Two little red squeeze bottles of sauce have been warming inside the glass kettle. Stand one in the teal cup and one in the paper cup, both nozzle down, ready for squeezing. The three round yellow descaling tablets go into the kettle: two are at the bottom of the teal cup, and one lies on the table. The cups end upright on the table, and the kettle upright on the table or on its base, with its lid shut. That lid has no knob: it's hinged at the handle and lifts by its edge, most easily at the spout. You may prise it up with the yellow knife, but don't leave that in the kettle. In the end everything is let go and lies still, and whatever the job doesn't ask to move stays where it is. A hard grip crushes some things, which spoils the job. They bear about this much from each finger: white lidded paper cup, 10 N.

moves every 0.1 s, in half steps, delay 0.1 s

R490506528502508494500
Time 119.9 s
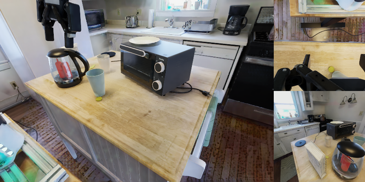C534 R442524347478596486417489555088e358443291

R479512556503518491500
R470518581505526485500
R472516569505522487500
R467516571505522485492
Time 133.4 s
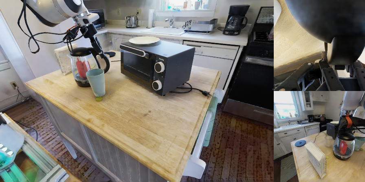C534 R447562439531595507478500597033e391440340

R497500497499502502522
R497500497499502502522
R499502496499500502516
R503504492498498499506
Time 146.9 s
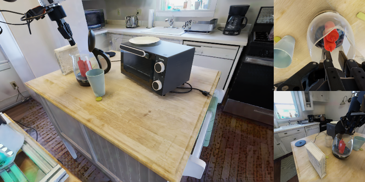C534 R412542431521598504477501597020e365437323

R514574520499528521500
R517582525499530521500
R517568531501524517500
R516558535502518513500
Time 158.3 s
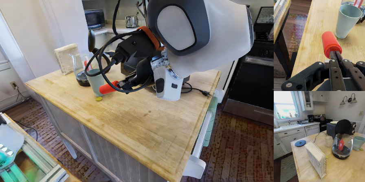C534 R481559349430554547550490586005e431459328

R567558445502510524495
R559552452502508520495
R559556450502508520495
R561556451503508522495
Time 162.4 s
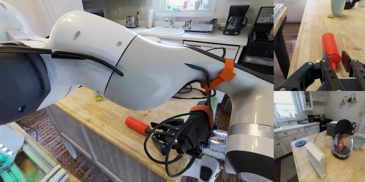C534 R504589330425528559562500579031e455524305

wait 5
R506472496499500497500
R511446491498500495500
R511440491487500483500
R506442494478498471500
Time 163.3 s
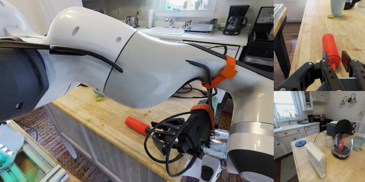C534 R505587329425530560562500578031e455520306

R498456499471498462508
R483464507467496461508
R460476512467498466510
R435498510470502471500
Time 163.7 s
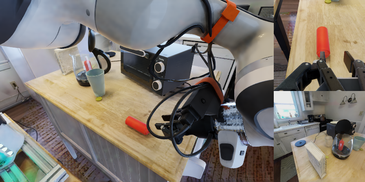C534 R514580328435556552561497579039e453498314

R418520506473504474506
R406532504472504476500
R405532506473502474506
R416524511472500469500
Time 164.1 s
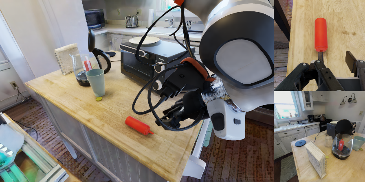C534 R512579329448575541561499579045e444476326

R433506517471498462507
R448492522470498458500
R452484524468498457505
R455482527468500457500
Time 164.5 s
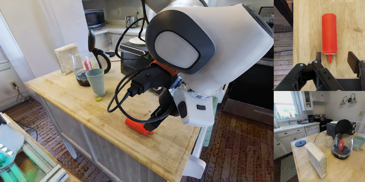C534 R505584330463589528561500579052e431460333

R454482529468500457500
R456484531469500456500
R455482533469500456500
R454482535471500454500
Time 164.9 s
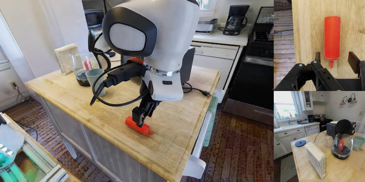C534 R500584333483598511560502580054e415449335

R455480540471500454505
R456480542473500455505
R457478546476500454505
R464478545481500457500
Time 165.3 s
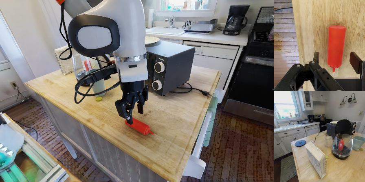C534 R492585336505599491560505580060e403442332

R474478538488500466500
R481478536488502466500
R490476530488502468500
R497476528486502468500
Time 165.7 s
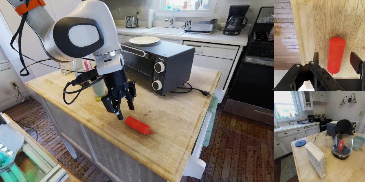C534 R485585341521596480559503581060e398440327

R506478521491502476500
R510476514491504478500
R514474507488504479500
R514474507486504478500
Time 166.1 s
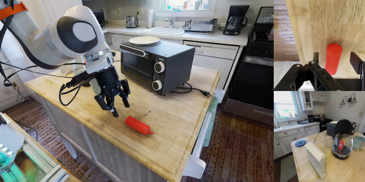C534 R481585345531592476559501581060e396439326

R514474509486502478500
R515472511486502478500
R515472511486502478500
R521472507491502484500
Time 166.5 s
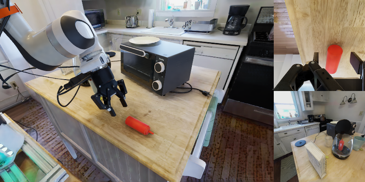C534 R478586346537588471559501580060e395439326

R526472505494502487500
R530472500496502488500
R532470498495502490500
R532470500495500490500
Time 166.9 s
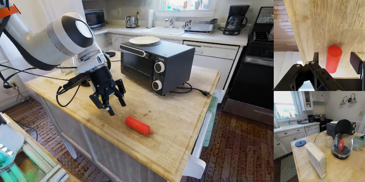C534 R477586347538587470560501580060e395439327

R530472500495500490500
R528474503497500490500
R522482503498500493500
R515490501
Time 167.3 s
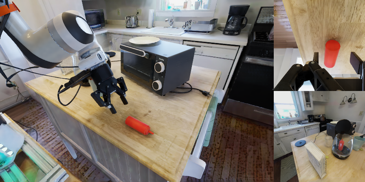C534 R480583347541585468560501580060e394438325

R507498498
R501502496
R499504497
R499504497
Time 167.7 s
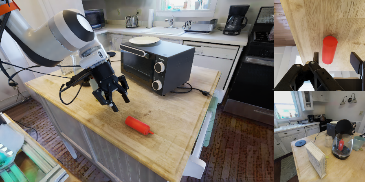C534 R481581347543584468560500580060e394438325

R499504497
R499504497
R498504499
R498504499
R498504499
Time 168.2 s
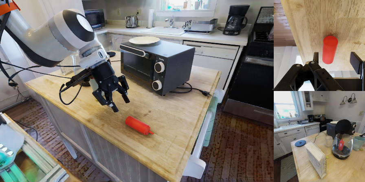C534 R482581347543584468560500580060e394438325

R498504499
R509524492
R517542487499498502500
R518540489
R527546488
R532542492503498499500
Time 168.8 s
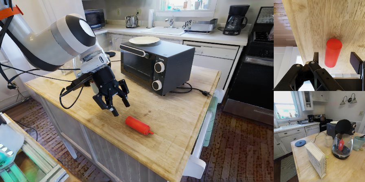C534 R482585345542585467560501580060e396439329

R534542493
R529532495
R527528496
R526522498
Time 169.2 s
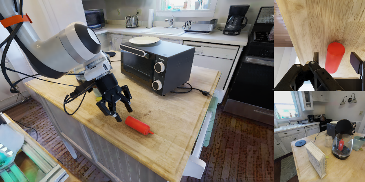C534 R484591343542585467559501581060e401442336

R524520498
R524520498
R522520497
R522520497
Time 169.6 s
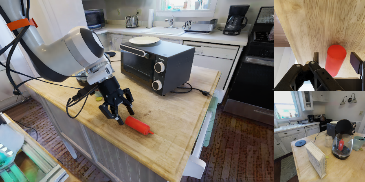C534 R486593342542584467559501581060e403444340

R522516499
R518510502
R516506503
R515502505
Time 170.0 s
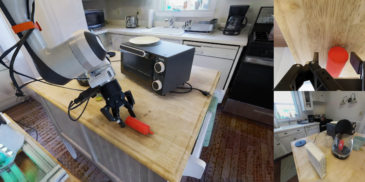C534 R487596341542584467559501580060e405446342

R513500506
R513500506
R509500503
R506500500
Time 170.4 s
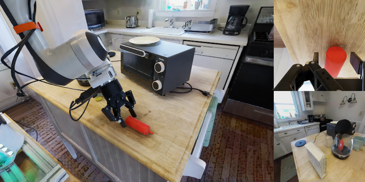C534 R488596342543585468559500581060e406446343

R504500501
hold
hold
hold
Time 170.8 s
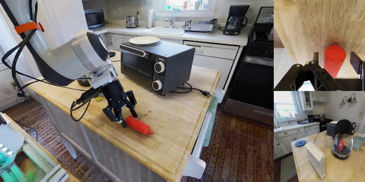C534 R489596342543585469559500581060e406446344

hold
R497500501500498500460
R497500501500498500460
R497500501500500500460
R498500499500500500460
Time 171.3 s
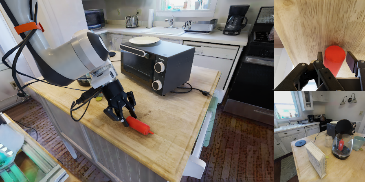C534 R489596342543585469559500581043e406446344

R498500499500500500462
R498500499500500500465
R498500499500500500465
R498500499500500500466
